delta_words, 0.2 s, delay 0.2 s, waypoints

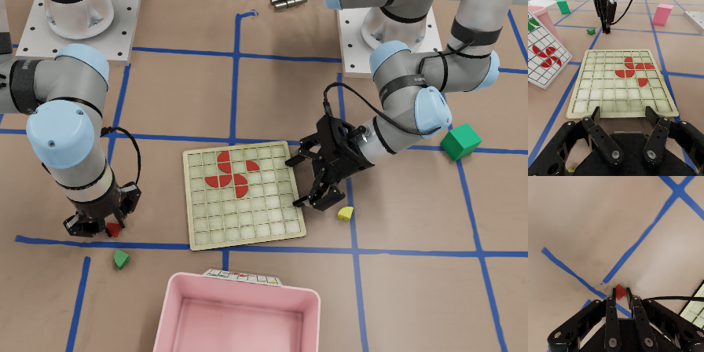R -223 804 344, 0 100 1, 79 -1 62, 25. L 108 807 445, -70 71 -9, -13 0 99, 89. Camera 817, 6 87 50, 100 -7 0

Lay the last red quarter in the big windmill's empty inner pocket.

R up 18 near 1 tipaway 0 close 24 L right 1 tipaway 0
